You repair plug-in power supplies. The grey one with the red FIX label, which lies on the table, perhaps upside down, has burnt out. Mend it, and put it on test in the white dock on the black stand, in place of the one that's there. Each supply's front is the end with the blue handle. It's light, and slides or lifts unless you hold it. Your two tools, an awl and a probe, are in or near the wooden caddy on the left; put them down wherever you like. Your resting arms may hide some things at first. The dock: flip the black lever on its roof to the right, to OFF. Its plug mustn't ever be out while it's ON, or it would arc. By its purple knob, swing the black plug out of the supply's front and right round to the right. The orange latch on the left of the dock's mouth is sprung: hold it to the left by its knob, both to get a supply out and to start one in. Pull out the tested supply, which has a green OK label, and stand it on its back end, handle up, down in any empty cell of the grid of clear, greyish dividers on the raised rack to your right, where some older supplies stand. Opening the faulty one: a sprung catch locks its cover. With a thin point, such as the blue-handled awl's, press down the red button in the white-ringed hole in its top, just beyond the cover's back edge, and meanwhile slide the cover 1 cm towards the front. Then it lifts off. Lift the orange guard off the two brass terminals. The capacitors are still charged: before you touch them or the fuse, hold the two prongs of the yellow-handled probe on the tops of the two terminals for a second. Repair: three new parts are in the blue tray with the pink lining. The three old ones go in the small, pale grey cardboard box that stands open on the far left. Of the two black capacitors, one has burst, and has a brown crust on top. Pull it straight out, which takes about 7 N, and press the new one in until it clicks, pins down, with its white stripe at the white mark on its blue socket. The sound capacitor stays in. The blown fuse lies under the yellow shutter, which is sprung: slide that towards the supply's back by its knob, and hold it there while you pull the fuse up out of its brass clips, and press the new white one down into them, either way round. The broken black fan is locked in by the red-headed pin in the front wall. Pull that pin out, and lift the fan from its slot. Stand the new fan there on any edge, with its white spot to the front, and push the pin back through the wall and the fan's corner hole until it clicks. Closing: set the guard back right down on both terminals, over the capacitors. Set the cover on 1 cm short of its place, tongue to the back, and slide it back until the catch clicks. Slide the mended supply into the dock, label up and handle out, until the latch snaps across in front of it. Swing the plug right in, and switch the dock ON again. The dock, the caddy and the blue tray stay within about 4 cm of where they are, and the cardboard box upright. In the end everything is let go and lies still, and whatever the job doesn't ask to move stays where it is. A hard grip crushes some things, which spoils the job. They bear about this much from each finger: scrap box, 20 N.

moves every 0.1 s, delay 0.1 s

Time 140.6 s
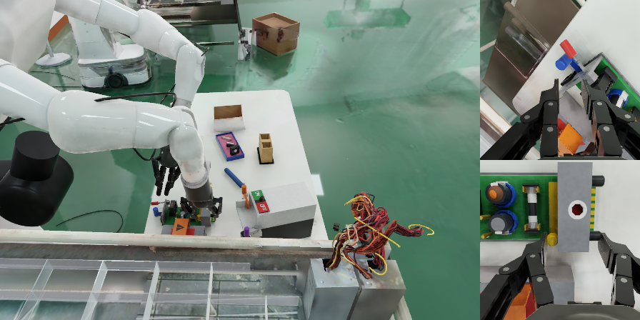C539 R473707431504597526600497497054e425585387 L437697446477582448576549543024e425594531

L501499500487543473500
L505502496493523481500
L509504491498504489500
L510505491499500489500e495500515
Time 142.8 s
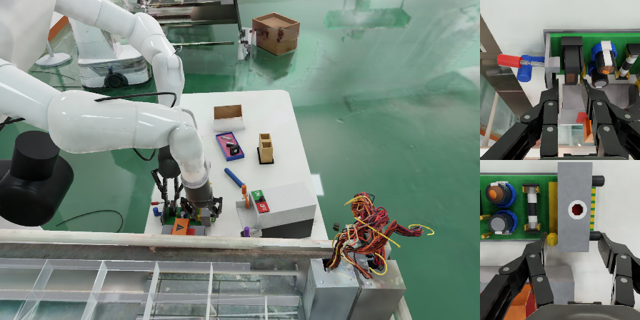C539 R473707431504597526600497497054e425585387 L445703439499584446600500498024e419599538

L500507500
L499507499
L499505499
L499502498500500501477
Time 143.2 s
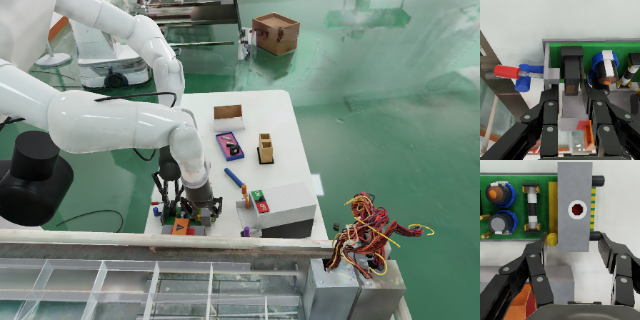C539 R473707431504597526600497497054e425585387 L445706439499584446600500498024e419601537

L500500499500500500477e504497497
L500499499500501500488
L500499499500501500488
L500499499500500500488
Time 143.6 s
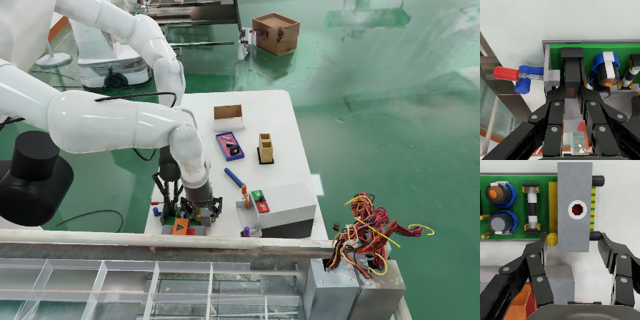C539 R473707431504597526600497497054e425585387 L445707439499584447600500498014e419600537

hold
hold
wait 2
L500490499
L500480500
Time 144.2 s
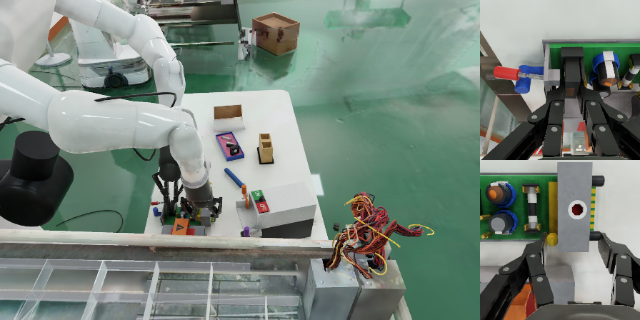C539 R472707431504597526600497497054e425585387 L445706439499585447600500498014e420599537

L501476503
L502476508
L506479520501500501490
L508482529
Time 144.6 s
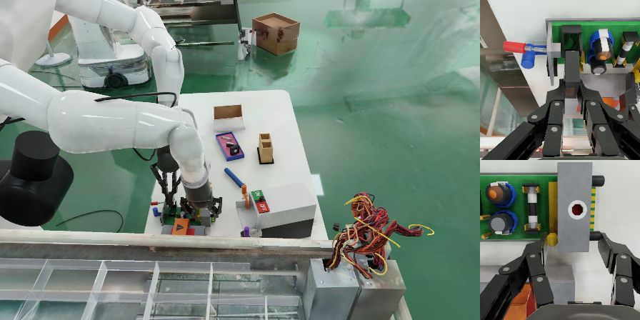C539 R472707431504597525600497497054e425585387 L444698440498584446600500498014e421595540

L510485533501498501490
L511490534501495501490
L514494534502493501490
L515496536503493501490
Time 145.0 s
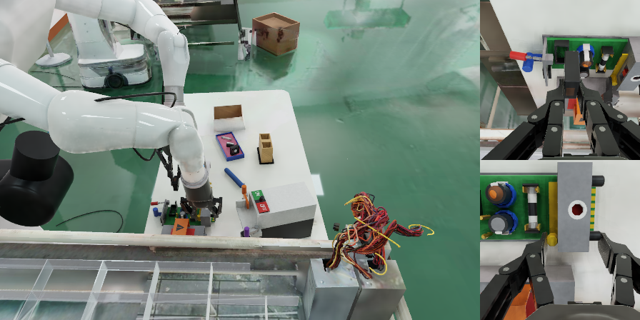C539 R472707431504597525600497497054e425585387 L448691453499585447600502501014e420589549

L511497523502495501490
L512499524502495501490
L514499529502493500490
L518499536503491500490
